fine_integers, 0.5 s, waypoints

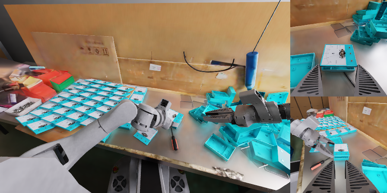R 179 -283 161, 48 65 -58, 80 -60 0, 31. L 249 -113 52, 58 -43 -69, -58 -81 1, 107. Base. Camera -234 26 578, 81 0 -59, 0 -100 0
17862,-28311,16105,-22150,-11132,-11322,3080,24858,-11330,5243,25546,-8212,10851,10749,0,0,0

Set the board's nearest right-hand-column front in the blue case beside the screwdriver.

17831,-28354,16043,-22247,-11009,-11307,3180,24774,-11552,4111,25553,-8184,10872,9735,-7,23,-12
